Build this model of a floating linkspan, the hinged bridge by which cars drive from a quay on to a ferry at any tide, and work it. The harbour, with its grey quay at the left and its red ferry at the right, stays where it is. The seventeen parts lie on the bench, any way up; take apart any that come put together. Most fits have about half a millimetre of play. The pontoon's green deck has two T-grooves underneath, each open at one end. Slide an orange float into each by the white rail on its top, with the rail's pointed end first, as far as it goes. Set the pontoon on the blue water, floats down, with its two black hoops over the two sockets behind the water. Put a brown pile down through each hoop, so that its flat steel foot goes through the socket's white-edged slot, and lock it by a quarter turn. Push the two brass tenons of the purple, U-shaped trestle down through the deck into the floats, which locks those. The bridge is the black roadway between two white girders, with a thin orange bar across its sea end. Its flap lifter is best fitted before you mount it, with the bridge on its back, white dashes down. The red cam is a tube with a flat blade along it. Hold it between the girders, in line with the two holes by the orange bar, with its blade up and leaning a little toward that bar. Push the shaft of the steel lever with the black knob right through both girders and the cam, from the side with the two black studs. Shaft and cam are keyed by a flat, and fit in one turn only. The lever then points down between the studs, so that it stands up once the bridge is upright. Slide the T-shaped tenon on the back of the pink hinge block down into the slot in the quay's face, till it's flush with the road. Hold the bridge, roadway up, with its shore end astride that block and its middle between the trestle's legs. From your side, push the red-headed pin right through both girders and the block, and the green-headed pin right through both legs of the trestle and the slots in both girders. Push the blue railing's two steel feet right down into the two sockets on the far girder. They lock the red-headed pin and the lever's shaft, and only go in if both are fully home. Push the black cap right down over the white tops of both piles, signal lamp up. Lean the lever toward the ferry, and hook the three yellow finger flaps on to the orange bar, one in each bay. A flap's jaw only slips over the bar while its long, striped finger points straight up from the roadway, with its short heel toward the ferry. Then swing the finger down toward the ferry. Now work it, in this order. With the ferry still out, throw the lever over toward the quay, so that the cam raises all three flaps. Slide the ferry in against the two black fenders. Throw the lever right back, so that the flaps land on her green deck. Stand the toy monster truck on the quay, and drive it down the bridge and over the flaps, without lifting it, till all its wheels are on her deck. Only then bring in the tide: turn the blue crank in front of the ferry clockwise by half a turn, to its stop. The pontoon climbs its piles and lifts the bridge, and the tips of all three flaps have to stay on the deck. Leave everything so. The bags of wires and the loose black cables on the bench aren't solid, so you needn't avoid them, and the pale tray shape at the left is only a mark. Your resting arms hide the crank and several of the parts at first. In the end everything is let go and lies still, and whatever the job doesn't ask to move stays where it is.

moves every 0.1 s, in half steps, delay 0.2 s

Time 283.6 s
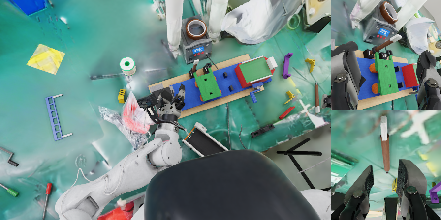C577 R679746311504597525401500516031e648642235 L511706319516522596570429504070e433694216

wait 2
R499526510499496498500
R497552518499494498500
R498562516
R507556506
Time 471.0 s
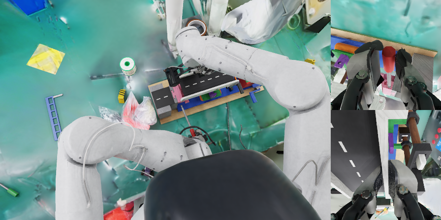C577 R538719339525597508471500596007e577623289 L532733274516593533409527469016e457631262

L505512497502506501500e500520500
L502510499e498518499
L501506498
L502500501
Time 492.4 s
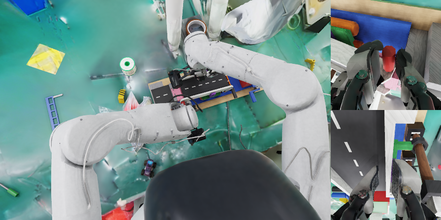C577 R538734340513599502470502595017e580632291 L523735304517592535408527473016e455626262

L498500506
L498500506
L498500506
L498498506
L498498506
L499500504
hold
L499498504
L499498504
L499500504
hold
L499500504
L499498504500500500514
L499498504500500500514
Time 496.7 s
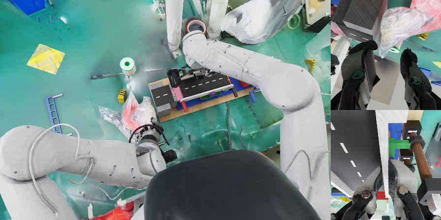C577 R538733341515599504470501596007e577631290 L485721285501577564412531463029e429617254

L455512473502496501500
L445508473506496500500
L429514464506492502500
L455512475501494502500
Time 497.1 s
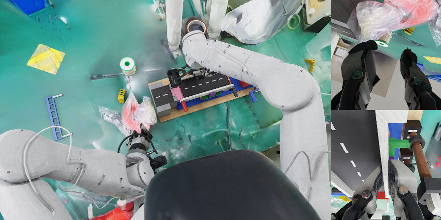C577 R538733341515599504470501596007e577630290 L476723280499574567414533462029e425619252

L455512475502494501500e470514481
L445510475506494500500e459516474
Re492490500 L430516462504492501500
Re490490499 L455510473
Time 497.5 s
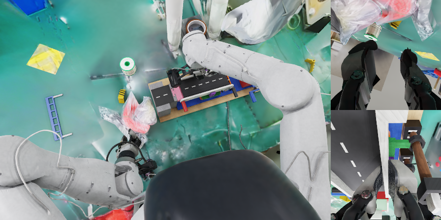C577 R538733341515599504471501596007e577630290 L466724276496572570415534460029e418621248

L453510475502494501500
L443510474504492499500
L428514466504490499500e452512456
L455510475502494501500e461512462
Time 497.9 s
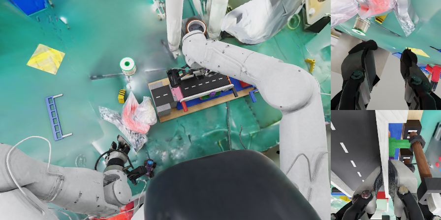C577 R538733341515599504470501596007e576629290 L455726270493569572417536457029e412623243

L451512474500494500500
L445510473502496499500
L428512466500492500500
L450508478e468496456
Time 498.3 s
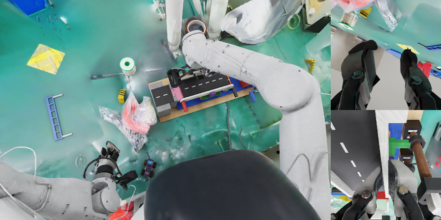C577 R538733341515599504471501596007e576629290 L443728264491568573420538454029e404624235

L451508480500496500496e466496449
L440510475502494499500
L425512469500492500500
L451508480
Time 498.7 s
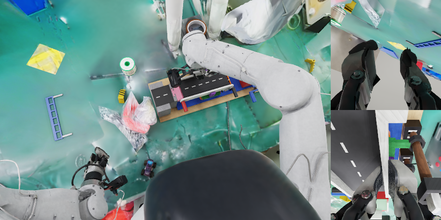C577 R538733341515599504471501596007e576629290 L433730259489568573422540452026e399622227

L451506480
L442508476499496498500e487484465
L426512467496494499500e485480463
Re492492498 L449506482
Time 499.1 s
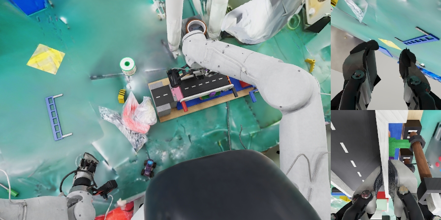C577 R538733341515599504470501596007e576629290 L422732254488569571424540449026e396619222

Re492492500 L451506482498496499500
L442508476497494497500
L427510470496492499500
L451506480
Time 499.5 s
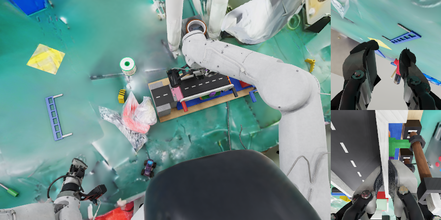C577 R538733341515599504470501596007e575628290 L412734249487570570427541445026e395616218

L451506480496496499500
L443510474495496496500
L427510470492494498500e507492512
L451506480494496500500e508496515
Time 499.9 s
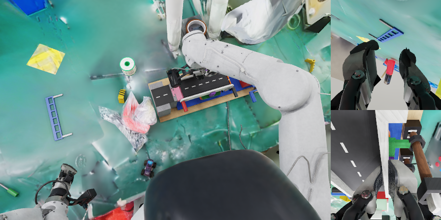C577 R538733341515599504471501596007e575628290 L401736244486573567430541441025e395614217

L453506483496500501500
L443512472494498498500
L428512468492496500500
L452506479494498498500
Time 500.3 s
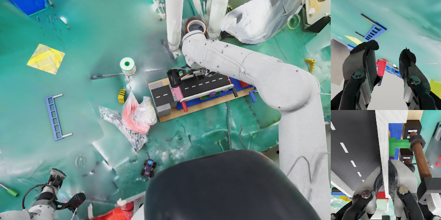C577 R538733341515599504471501596007e575628290 L392737240486575564432540438026e396613217

L451506480494498498500
L440510475492496498500
L427510470490496499500e502508509
Re492492498 L454506479492498498500e502506509
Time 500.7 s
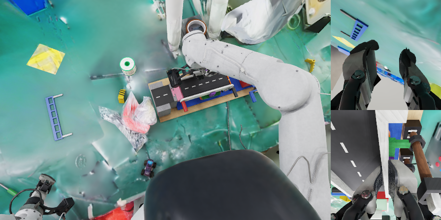C577 R538733341515599504471501596007e575628290 L382739235486579560435538435026e396613217

Re490492497 L454506479488498497500
L443510472485494496500
L427510470484494498500
L453506481490498497500
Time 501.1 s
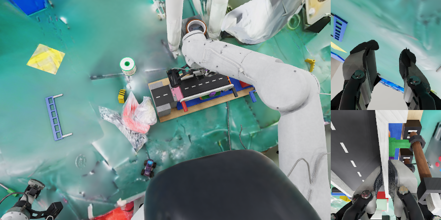C577 R538733341515599504470501596007e574627290 L371741230487584553439535429026e396614217

L451506480486496496500
L441510472481494495500e492502483
L431508473480496497500e490504476
L450504484488496499500
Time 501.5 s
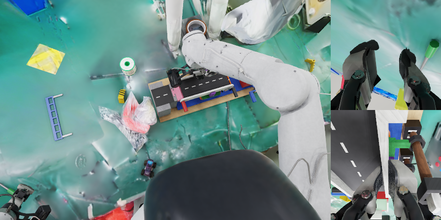C577 R538733341515599504470501596007e574627290 L361743224489590543443530423026e395615217

L459502491492498500500
L464506488492498498500
L464506488492498498500
L472504490494498498500
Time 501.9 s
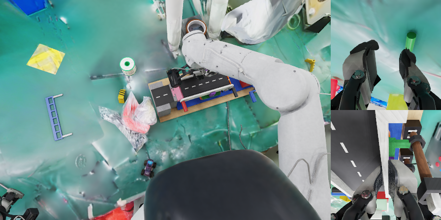C577 R538733341515599504471501596007e574627290 L350744219490594533446523419026e394616214

L475502493
L481504495496500501500
L485504496
L486502498498498499500
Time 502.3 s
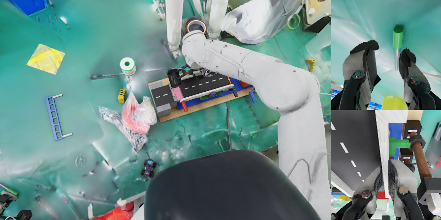C577 R538733341515599504471501596007e574627290 L346745217490595530447520418025e392618212

L487502494496498499500
L486502496
L486502498
L492502498
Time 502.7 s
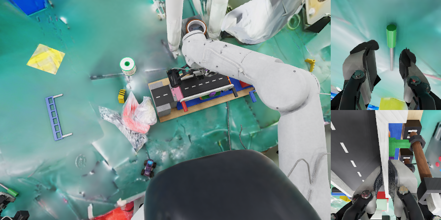C577 R538733341515599504471501596007e573627290 L343746216491596528448519417026e392619211

Re492494498
Re492494498
hold
hold
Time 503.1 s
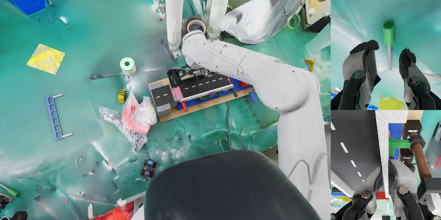C577 R538733341515599504471501596007e573626290 L342746216491596528448519417025e392620210

hold
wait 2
L500520508488496507510
L500538516478494513510
L508546525485498508507
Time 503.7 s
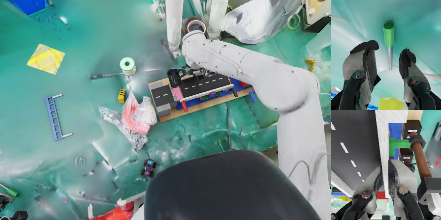C577 R538733341515599504471501596007e573626290 L341747215488596524449514415028e392621212

L504546516493500504500
L497542503
L495538505
L495530503
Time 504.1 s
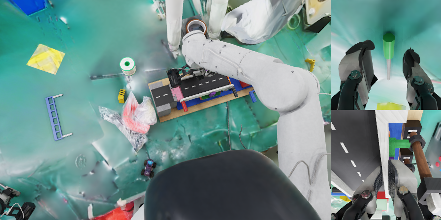C577 R538733341515599504471501596007e573626290 L342755219483597517449506414035e393625216

L498524501
L498512499
L501504498
L501500498500500500494
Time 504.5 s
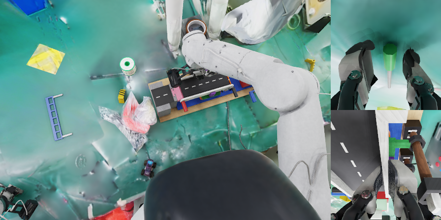C577 R538733341515599504471501596007e573626290 L341761220483597516449506414035e392630216

L500500500500500500494
L500500500501500498487
L500500500501500498487
L500500500500500500487
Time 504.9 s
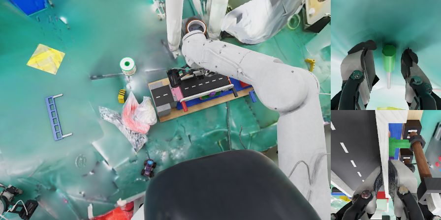C577 R538733341515599504471501596007e573626290 L341761220483597516449506414027e392631216

L502500501500500500489
L502500501500500500491
L502500501500500500491
L500500500500500500495
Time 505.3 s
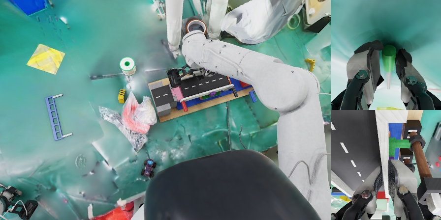C577 R538733341515599504471501596007e573626290 L341761220483597517449506414016e392631216

L501500498500500500495
L500484500500500500494
L500470500500500500504
L498462501
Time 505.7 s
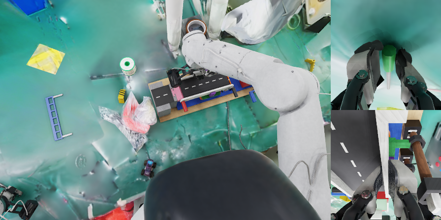C577 R538733341515599504471501596007e573626290 L341760220483597516449506414016e392629216

L499462502
L499476502
L499490502
hold
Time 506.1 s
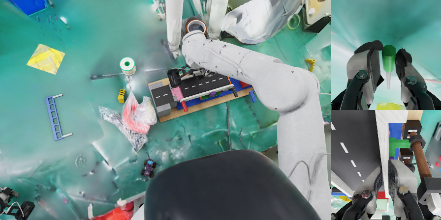C577 R538733341515599504471501596007e573626290 L341753220483597516449506414016e393625216

hold
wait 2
L498454501
L499408502
L496384505
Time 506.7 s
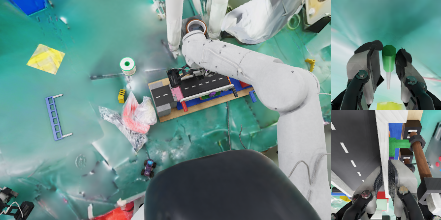C577 R538733341515599504471501596007e573626290 L342750219484597516449506414016e394620216

L497380503
L522394517502500501500
L551408533502502499500
L567442541503506497500
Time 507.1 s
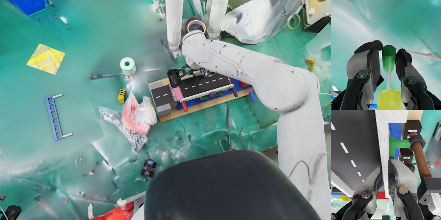C577 R538733341515599504471501596007e573626290 L343728221483597516449506414016e400604219

L564470538503506497500
L565484534503506497500
L541490524e526484519
L543494524502504499500e525486521
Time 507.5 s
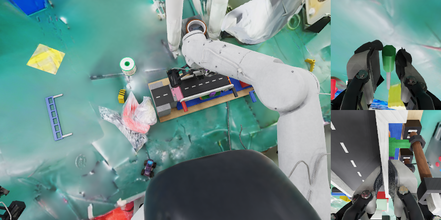C577 R538733341515599504471501596007e573626290 L354720227486597519446508416016e408594223

L554494529503506497500
L569494537504508495500
L543496526
L543498524
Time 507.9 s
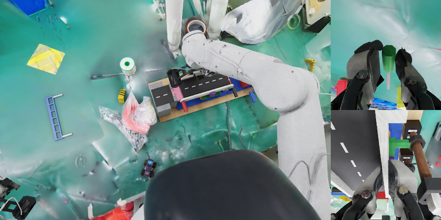C577 R538733341515599504471501596007e573626290 L366718234489597521443511419016e414589226

L555498527501504498500
L570500538503508497500
L545500525
L546500523503504497500
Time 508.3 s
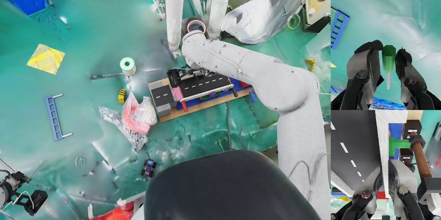C577 R538733341515599504471501596007e573626290 L376718239491597523440513421016e419586228

L557500528503504497500
L570500532503506497500
L546500521
L546500521501504498500
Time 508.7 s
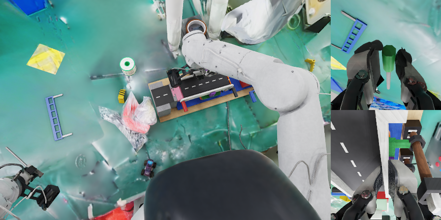C577 R538733341515599504471501596007e573626290 L387718244493597525438515423016e423584229

L557500528503506497500
L572500534504508495500
L546500521e522496512
L547500519502506499500e523496513
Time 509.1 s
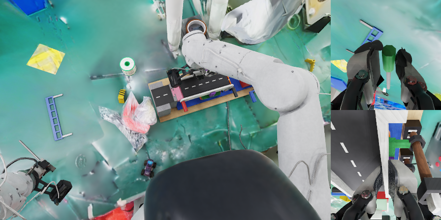C577 R538733341515599504471501596007e573626290 L398718249496596526436518425016e427582231

L558502522502508499500
L576502527504508495500
L549500520503506497500
L547500517501506498500
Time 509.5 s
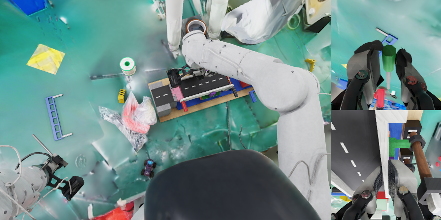C577 R538733341515599504471501596007e573626290 L408718253499596528433520428016e432581233

L558500522502506499500
L575500529504508495500
L549500518501506496500
L547500517502506499500
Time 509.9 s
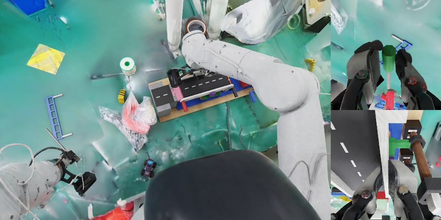C577 R538733341515599504471501596007e573626290 L419718257502595530431523431016e435580233

L559500520502506499500
L575500521504508495500
L550500516503506497500
L548500513
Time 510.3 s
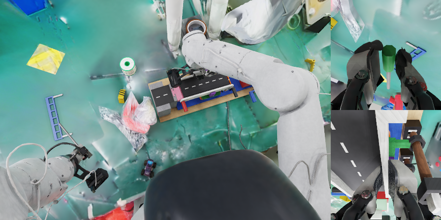C577 R538733341515599504471501596007e573626290 L430718261505595531429526435016e439579234

L561500519501504498500
L577500521503510497500
L548500513502506499500
L551502512501504496500e501502502
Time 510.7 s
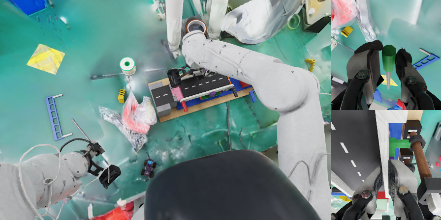C577 R538733341515599504471501596007e573626290 L440718264507594532427527437016e441579235

L562502515501506496500e503504505
L578500519503508497500
L551500512
L551500510501506496500
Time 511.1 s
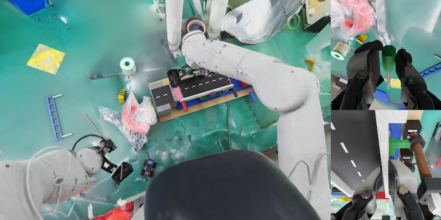C577 R538733341515599504471501596007e573626290 L453717268510594534426529440016e443579237

L561500513501506496500
L576500517503506497500
L551500512
L553500510501506498500e501508511
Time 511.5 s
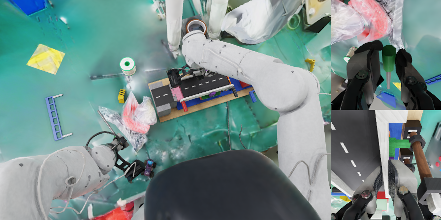C577 R538733341515599504471501596007e573626290 L464717270513593535424532443016e446580238

L562500515502506499500e503512513
L580500518504508495500
L551502510501506496500
L549500509501506496500
